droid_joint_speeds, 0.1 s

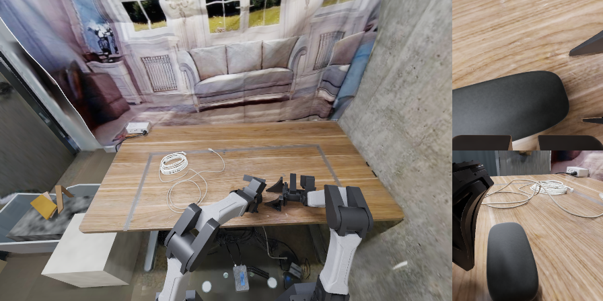R joints -8 121 58 14 -77 -47, 414 -151 21, 29 94 -16, 96 -29 -1, 74. L joints -43 116 80 -19 -11 -17, 361 -57 27, 53 -24 -81, -38 -93 2, 0. Camera -60 62 841, 70 -2 -71, -5 -100 -2

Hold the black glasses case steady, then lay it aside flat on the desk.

[-0.01, 0.00, 0.01, -0.04, -0.01, -0.03, 0.00, 0.00, 0.00, 0.00, 0.01, 0.00, 0.00, 1.00]
